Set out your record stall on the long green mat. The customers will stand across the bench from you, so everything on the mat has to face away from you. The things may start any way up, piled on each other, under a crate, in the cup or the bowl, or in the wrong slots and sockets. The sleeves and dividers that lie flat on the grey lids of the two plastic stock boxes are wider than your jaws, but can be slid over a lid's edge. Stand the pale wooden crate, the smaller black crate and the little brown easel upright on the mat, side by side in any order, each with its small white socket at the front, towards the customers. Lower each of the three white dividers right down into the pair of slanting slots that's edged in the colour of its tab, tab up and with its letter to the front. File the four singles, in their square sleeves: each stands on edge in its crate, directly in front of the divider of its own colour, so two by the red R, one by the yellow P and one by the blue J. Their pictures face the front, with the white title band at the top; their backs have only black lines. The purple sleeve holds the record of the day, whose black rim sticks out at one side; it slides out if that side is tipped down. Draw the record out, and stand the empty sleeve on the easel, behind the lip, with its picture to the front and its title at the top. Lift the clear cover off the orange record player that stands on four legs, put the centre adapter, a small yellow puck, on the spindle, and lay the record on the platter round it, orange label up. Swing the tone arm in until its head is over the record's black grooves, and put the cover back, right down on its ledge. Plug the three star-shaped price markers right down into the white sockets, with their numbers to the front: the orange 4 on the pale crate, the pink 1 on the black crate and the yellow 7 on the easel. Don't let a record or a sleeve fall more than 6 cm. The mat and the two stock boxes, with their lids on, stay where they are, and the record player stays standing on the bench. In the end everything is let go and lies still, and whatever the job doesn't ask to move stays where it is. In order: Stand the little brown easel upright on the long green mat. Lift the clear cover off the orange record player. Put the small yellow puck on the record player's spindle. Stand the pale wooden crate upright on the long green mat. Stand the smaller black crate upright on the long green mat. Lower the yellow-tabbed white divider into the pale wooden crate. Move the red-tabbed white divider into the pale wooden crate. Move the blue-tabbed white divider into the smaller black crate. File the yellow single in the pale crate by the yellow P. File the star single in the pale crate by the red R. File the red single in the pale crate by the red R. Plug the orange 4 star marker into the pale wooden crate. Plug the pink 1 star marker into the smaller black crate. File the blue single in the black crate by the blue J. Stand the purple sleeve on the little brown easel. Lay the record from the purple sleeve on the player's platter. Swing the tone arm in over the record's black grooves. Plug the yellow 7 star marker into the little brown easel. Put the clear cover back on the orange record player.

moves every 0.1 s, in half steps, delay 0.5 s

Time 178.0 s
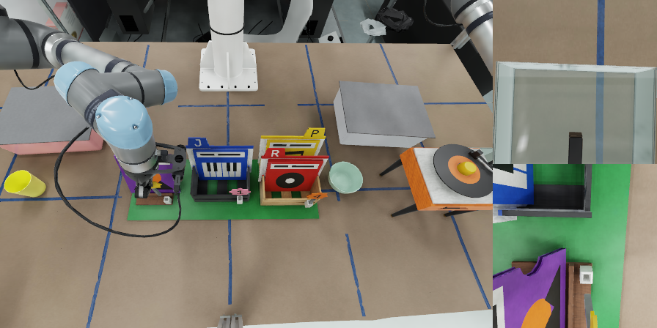C565 R437655303480598500503500400004 L720663333500600500503500400037

hold
hold
hold
hold
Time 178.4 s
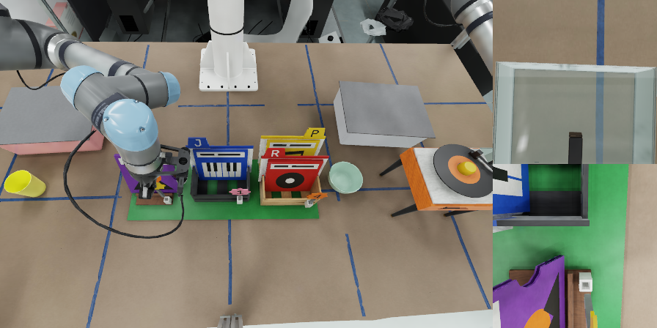C565 R438656303480598500502500400004 L720663333500600500503500400037

R498512500 L500522500
R498524500500500502497 L500542500
R498534500 L500568502
R498542500 L500586502
R496540500 L500586502
R496536500 L502580502
R496528500 L502560502
R496522502 L502540502
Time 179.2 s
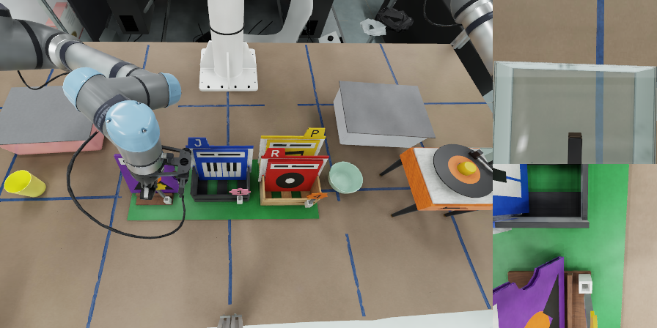C565 R438657303480598499502500400004 L719665333500600499503499400037

R496518502 L502520502500500500464
R496516502 L500508502500500500464
R496514502 L500502502500500500464
R496514500
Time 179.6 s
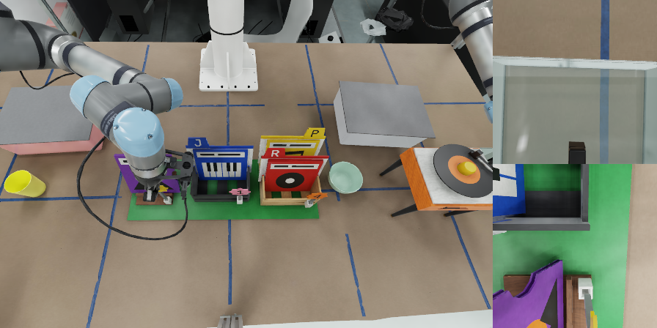C565 R438662303479598499502500400004 L719675333500600499503499400037

R496512500 L500502502500500500477
R494510500 L500502502500500500486
R494506500 L502502502500500500486
R496504502 L502502500500500500486
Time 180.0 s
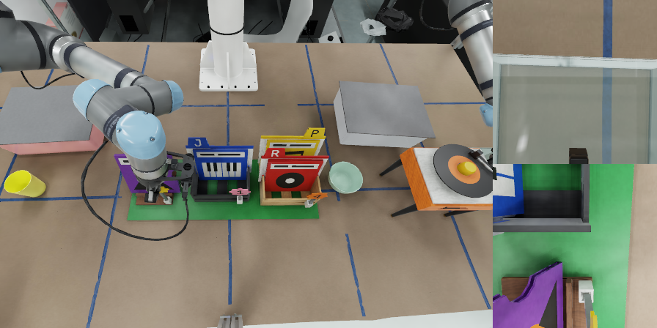C565 R438663303479598499502500400004 L719677333500600499503499400023

R496504502 L502500500
R496504502 L502500500
R496504502 L502500502
L502500502
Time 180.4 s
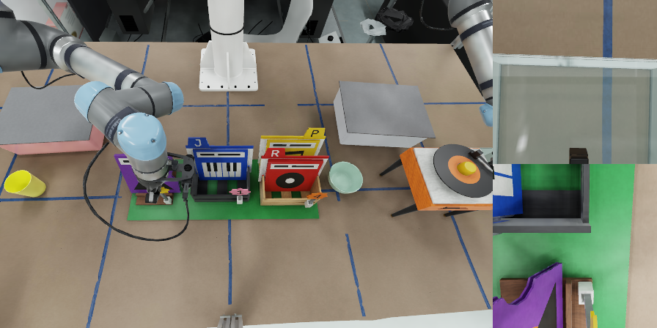C565 R438664303479598499502500400004 L719677333500600499503499400015

L502500502
L502500502
L502500500
L502500500
L502500502
R502512498 L502500502
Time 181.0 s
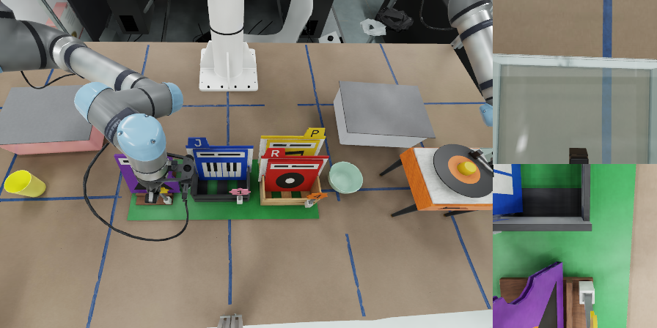C565 R438665303479598500502500400004 L719677333500600499502499400015

R502524498 L502500502
R502532498 L502500502
R500538500 L502500502
R500530500 L502500500
R500522500 L502500500
R498512500 L502500502
R498506500 L502500502
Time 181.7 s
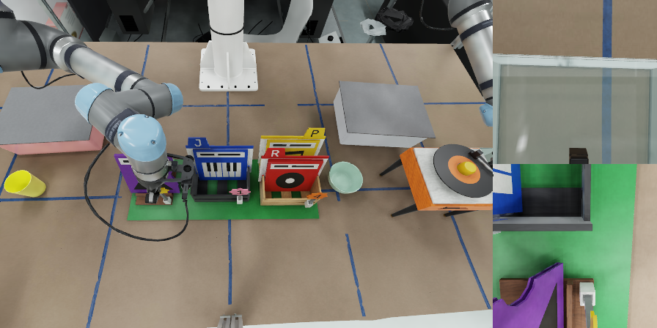C565 R438667303479598500502500400004 L719677333500600499502499400015

R498504500 L500500502
L502500502
L502500502
L502500502
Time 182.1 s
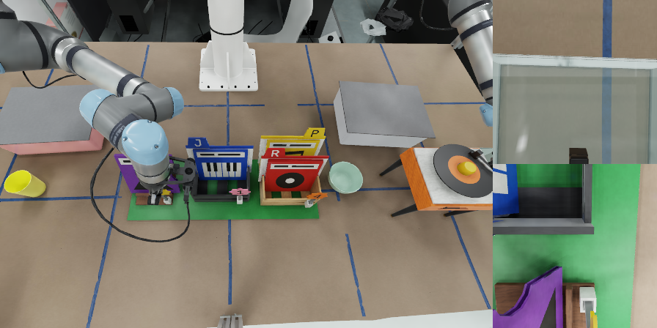C565 R438670303479598500502500400004 L719677333500600499502499400015

L502500500
L502500500
R500500500500500500518 L502482502
R500498500500500500518 L502464502
R500498500500500500518 L502444500
R502496500500500500518 L504426498
R506474500500500500507 L510408496
R512450501 L516394495
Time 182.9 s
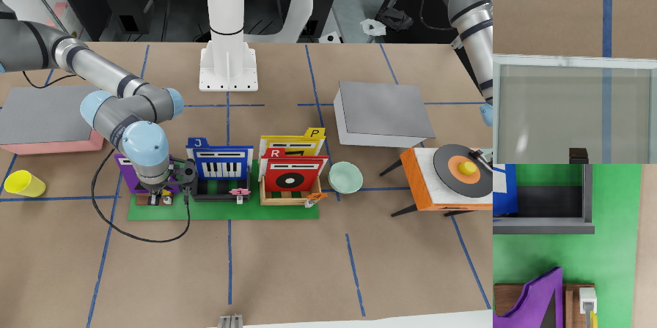C565 R438670303479598500502500400004 L719677333500600499502499400015

R502424508498510498500 L522380495
R489402516496520498500 L524372493
R452390540494546494500 L524366491
R417384560492570492500 L521362487
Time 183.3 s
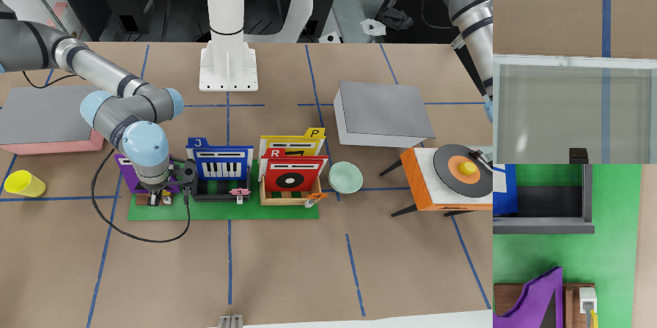C565 R437670303479598500502500400022 L720671333500600500502500400015

R382382580490590490500 L517360485
R361380594489604487500 L513360485
R347384603489610487500 L505358482
R341388609489614485500 L499356480
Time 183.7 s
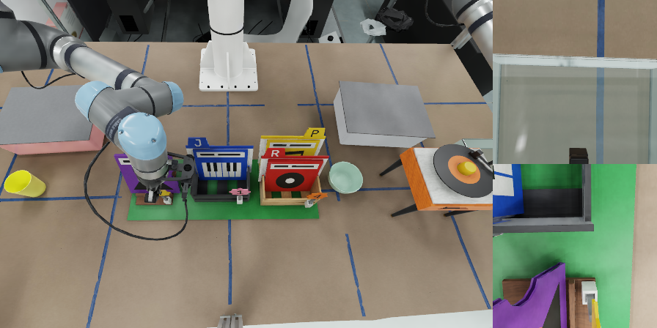C565 R437662305479598500497499400022 L722658333500600500503500400015

R334396614489616485500 L477344473
R330404616489618485500 L457330468
R326416620487618485500 L418334458
R324424620487618487500 L384340452
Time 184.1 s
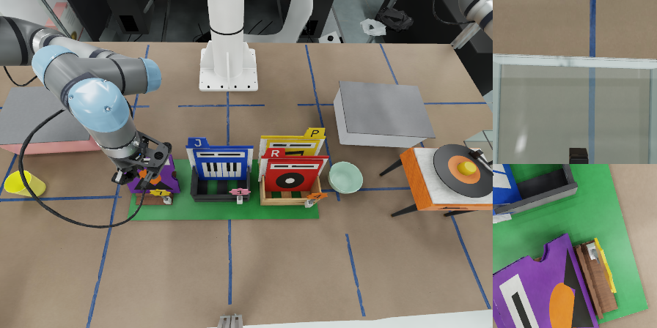C565 R423648314484599503460496408022 L724642332500600500503500400015

R338438612489608487500 L348368449
R353450603491598488500 L322392445
R382464582492578490500 L302426449
R409474566494560492500 L288450450
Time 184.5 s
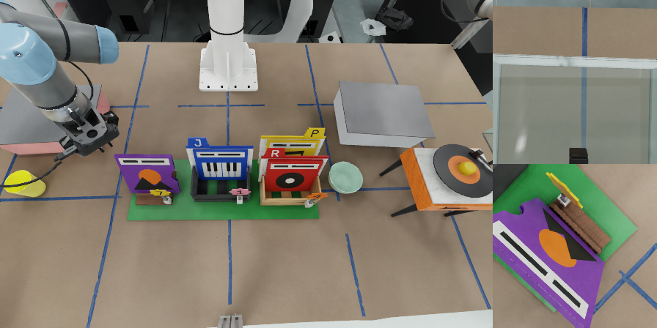C565 R403636328492600504422496438022 L721624329500600500503500400015

R440482543496540496500 L284472454
R465488526496524496500 L284488458
R481492513498514498500 L303498465
R492494506498506498500 L323504472
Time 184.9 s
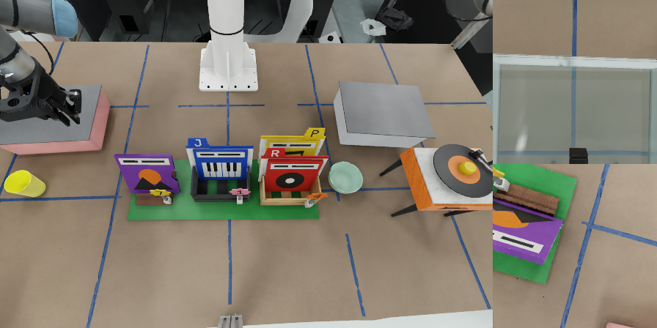C565 R384630341498600502403498477022 L703609322500600500503500400015

R498496502 L359504477
R500496500 L387504483
L422502488
L450500492
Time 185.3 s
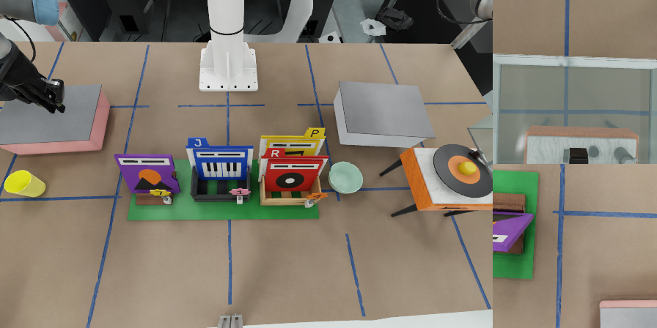C565 R376628346500600500400500493022 L678606317500600500503500400015

L472498495
L484496497
L490496498
L494496498
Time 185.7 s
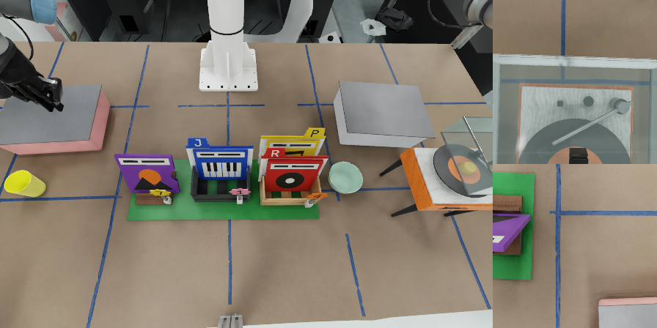C565 R376627346500600500400500495022 L662607314500600500503500400015

L496496498
L498496500
L500498500
hold
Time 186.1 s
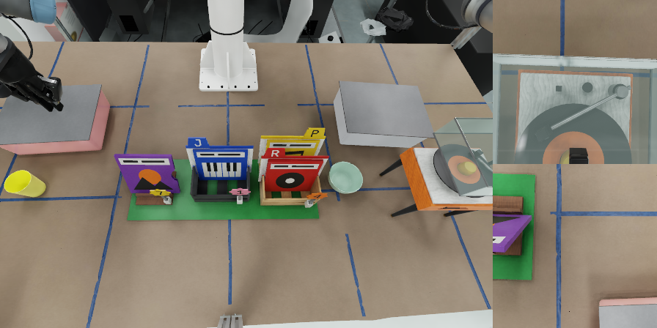C565 R376627346500600500400500495022 L659607314500600500503500400015

hold
hold
L502516500
L502532500502500502490
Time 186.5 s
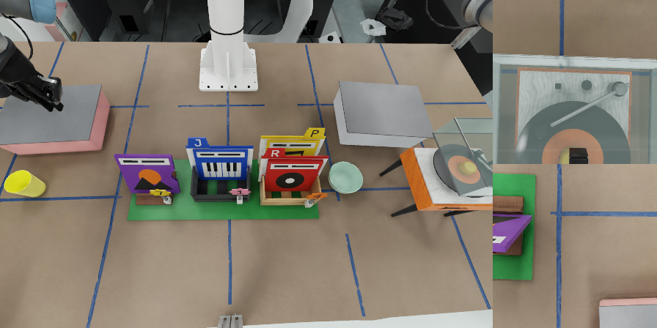C565 R376627346500600500400500494022 L659607314500600499503499400015

L502554500
L504576500
L504588502
L504596502
L502588502
L502578502
L502556502
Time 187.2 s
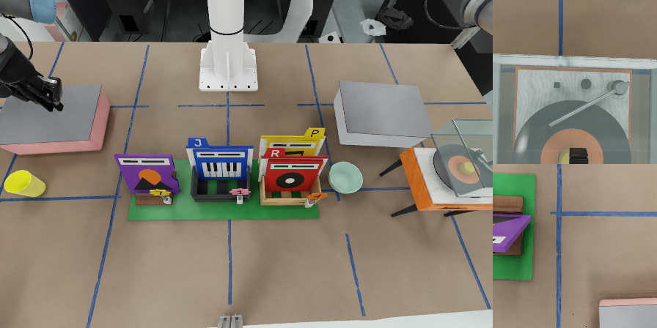C565 R376627346500600500400500495022 L658610314500600500502500400015

L502536502
L504522502
L504514502
L504508502
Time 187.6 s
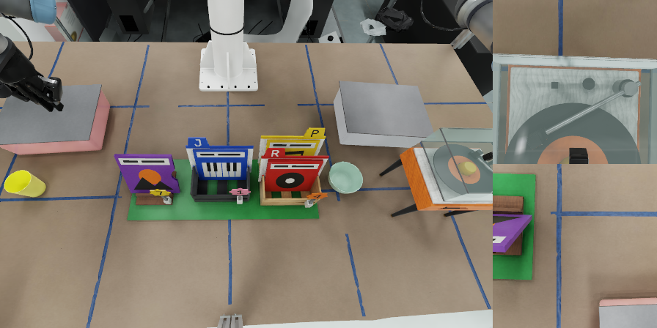C565 R376627346500600500400500495022 L658620313499600500502500400015

L504508502
L504506502
L502504502
hold
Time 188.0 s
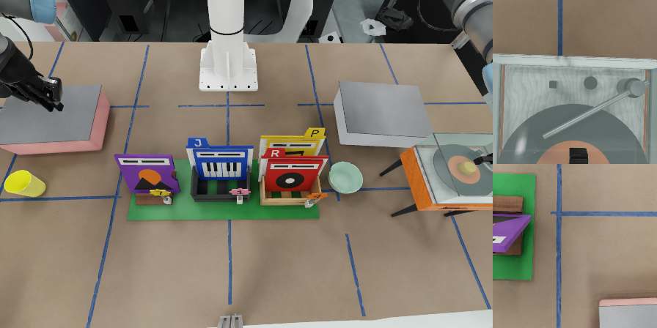C565 R376627346500600500400500495022 L658624313499600500502500400015

hold
hold
hold
hold
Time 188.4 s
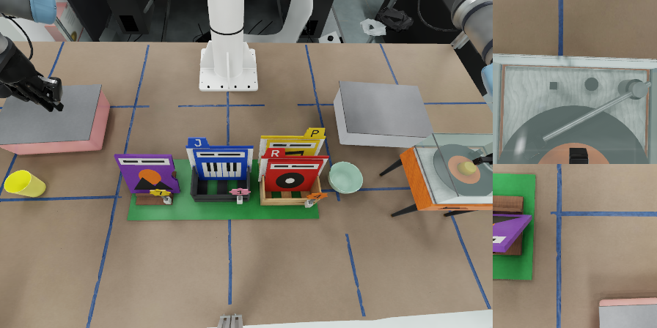C565 R376627346500600500400500495022 L659625314499600500502500400015

L498500500
L498502498
L498504498
L498504498
L498506498
L500508498
L500508500
L500508500
L500508500
L500508500
L502510500
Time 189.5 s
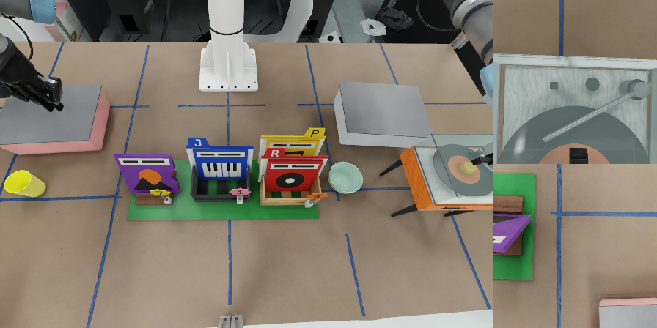C565 R376627346500600500400500495022 L659626314499600500503500400015

L502508500
L502510500
L500508500
L500510500
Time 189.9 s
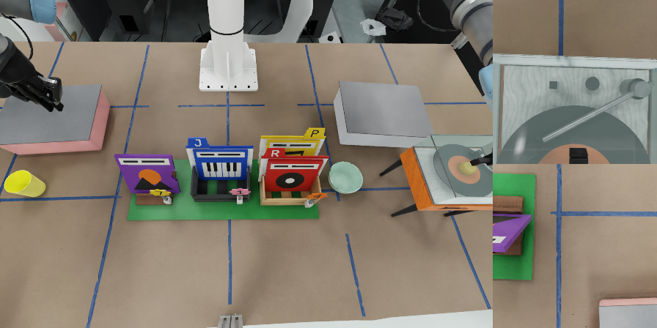C565 R376627346500600500400500495022 L658626314499600500502500400015

L500508500
L500508500
L502506500
L500500500
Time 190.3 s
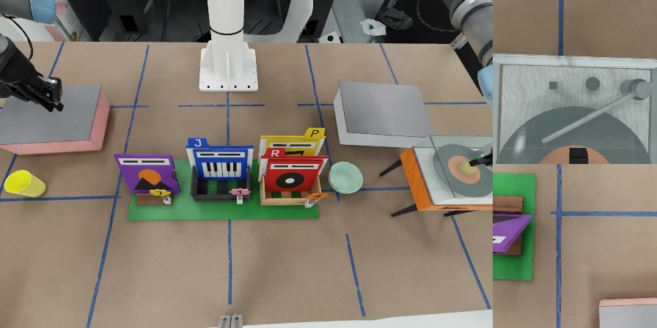C565 R376627346500600500400500495022 L659627314499600500502500400015

hold
L500498502
L500496502
hold
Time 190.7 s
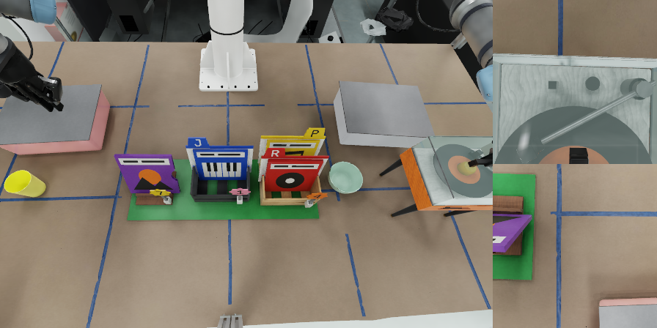C565 R376627346500600500400500495022 L658628313499600500502500400015

L500496502500500500518
L500496500500500500518
L500496500500500500518
L500494500500500500518
L500476500500500500511
L500456498
L500438502
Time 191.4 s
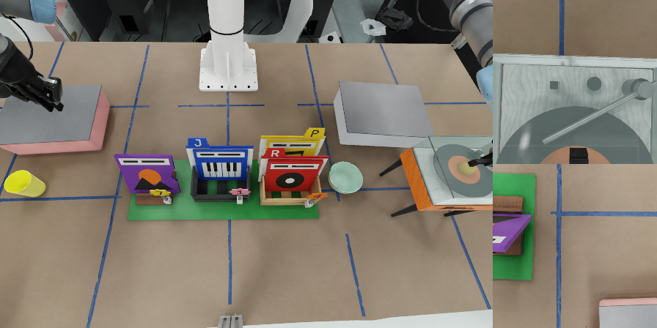C565 R376627346500600500400500495022 L658628314499600500503500400015

L500426504
L499424524
L496426542
L495424566
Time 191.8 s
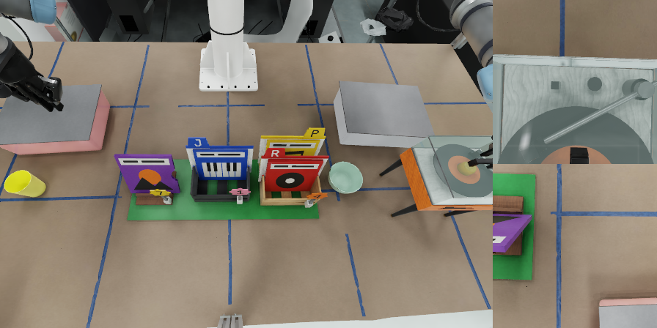C565 R376627346500600500400500495022 L658626314499600501503501400032

L494422584
L496430584
L496438576
L499458554
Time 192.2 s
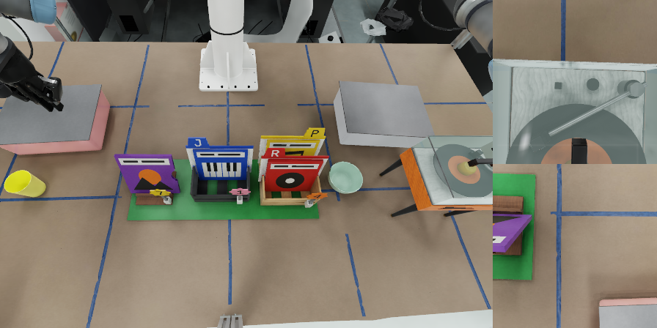C565 R376627346500600500400500495022 L658617315500600500503500400032

L500474536
L501488520
L502496510
L500500506
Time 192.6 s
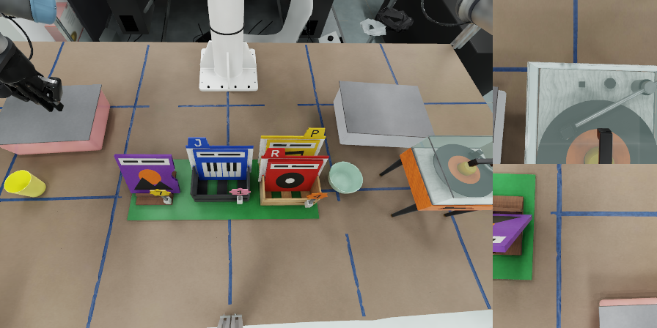C565 R376627346500600500400500495022 L658608324500600500502500400032

hold
hold
hold
hold
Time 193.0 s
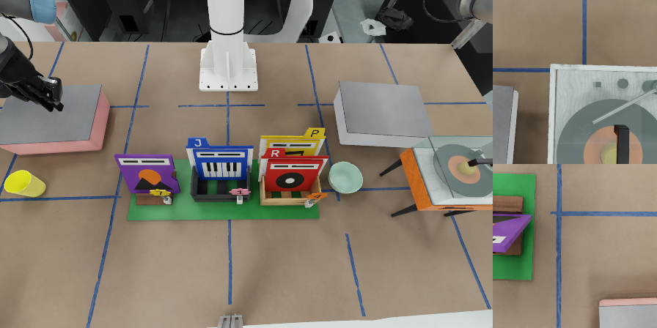C565 R376627346500600500400500495022 L658605328500600500502500400032

hold
hold
hold
hold
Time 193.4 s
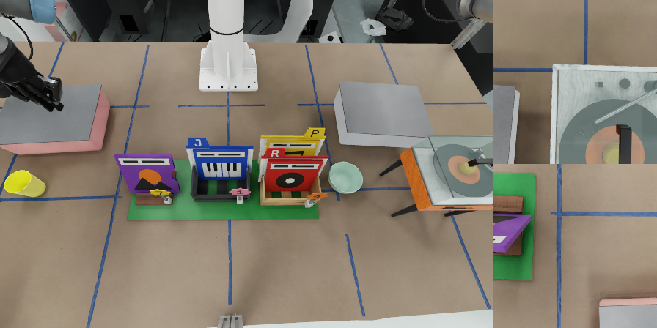C565 R376627346500600500400500495022 L658605329499600500502500400032

hold
hold
hold
hold
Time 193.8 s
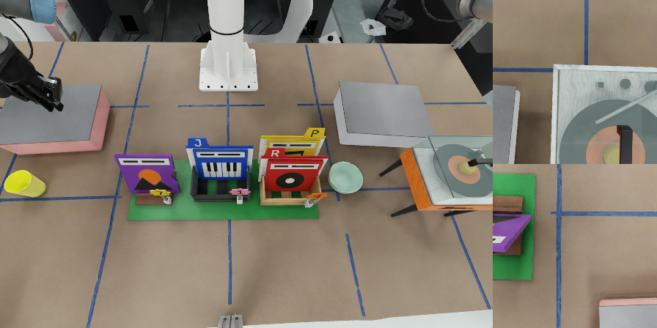C565 R376627346500600500400500495022 L658605329499600500503500400032

hold
hold
hold
hold
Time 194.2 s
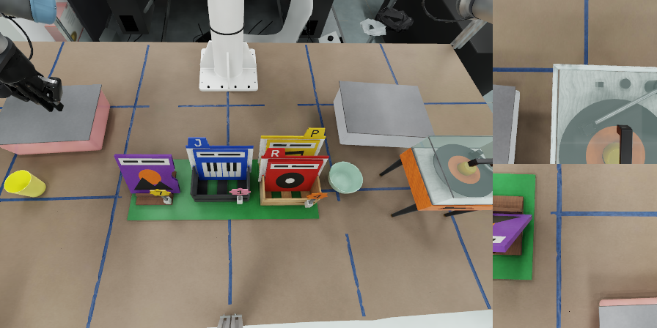C565 R376627346500600500400500495022 L658605329499600500503500400032

done
